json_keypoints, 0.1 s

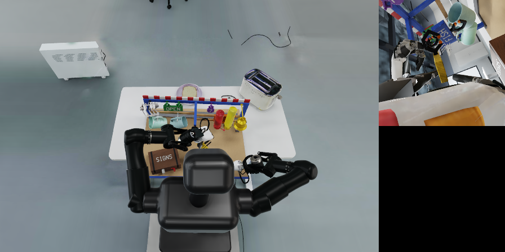R 288 -79 197, 69 71 14, -27 43 -86, 30, tips -44 118 188, -51 176 199, -51 123 149, -71 125 142, -93 128 136. L 337 -31 220, -31 5 -95, 74 -61 -27, 37, tips -1 132 172, 4 193 184, 17 140 131, 32 150 122, 53 158 115. Camera -172 33 1299, 51 1 -86, 3 -100 0
{"right": {"points": [204.6, -163.5, 180.4, 294.6, -89.5, 218.6, 281.1, -67.8, 175.1], "thumb": [-44.2, 118.1, 187.9], "index": [-51.1, 176.3, 198.9], "middle": [-51.1, 123.1, 148.6], "ring": [-71.4, 124.5, 142.0], "little": [-92.7, 128.1, 135.8]}, "left": {"points": [373.9, -37.0, 333.9, 357.9, -48.6, 212.2, 315.6, -14.1, 227.7], "thumb": [-0.8, 131.8, 171.8], "index": [4.2, 192.7, 183.8], "middle": [16.6, 140.1, 131.2], "ring": [31.9, 149.5, 121.6], "little": [52.6, 158.4, 115.1]}}

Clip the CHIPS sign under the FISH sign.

{"right": {"points": [212.4, -157.2, 182.2, 303.0, -84.5, 223.8, 287.8, -59.9, 174.0], "thumb": [-44.2, 118.3, 187.9], "index": [-51.1, 176.0, 198.9]}, "left": {"points": [374.0, -37.0, 334.0, 344.4, -37.3, 217.3, 329.5, -25.2, 222.7], "index": [4.2, 192.5, 183.8], "little": [52.5, 158.4, 115.1]}}
